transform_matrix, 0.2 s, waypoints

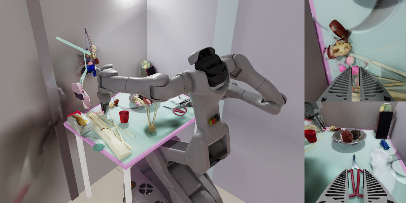R 340 -220 52, 76 26 -60, 32 -95 0, 44. L 651 176 21, 21 -3 -98, -98 7 -21, 21. Camera -841 1019 1248, 63 -53 -56, -65 -76 0
right matrix: 0.567 0.325 0.757 0.340 0.195 -0.946 0.260 -0.220 0.800 0.001 -0.600 0.052; gripper: 0.044
left matrix: -0.077 -0.975 0.208 0.651 -0.997 0.073 -0.030 0.176 0.014 -0.210 -0.978 0.021; gripper: 0.021

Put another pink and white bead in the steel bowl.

right matrix: 0.565 0.326 0.758 0.343 0.195 -0.945 0.262 -0.218 0.802 0.000 -0.597 0.045
left matrix: -0.076 -0.975 0.207 0.648 -0.997 0.071 -0.031 0.176 0.015 -0.209 -0.978 0.036; gripper: 0.007
